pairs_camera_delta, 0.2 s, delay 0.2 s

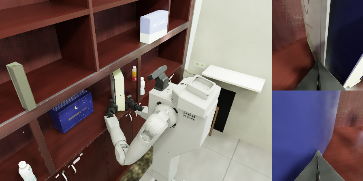R -115 107 2029, -67 -34 66, 74 -41 54, 0. L -213 134 1986, 10 -47 88, 99 8 -7, 0. Base. Camera 1292, 0 -83 -56

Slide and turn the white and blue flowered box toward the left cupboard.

R: position x=-9 y=+26 z=-37 rotation rx=-0.1 ry=-3.1 rz=-2.5 | L: position x=-5 y=+31 z=-44 rotation rx=-0.2 ry=-3.1 rz=-2.0 | base forward=+0 left=+0 turn_left=+0.0
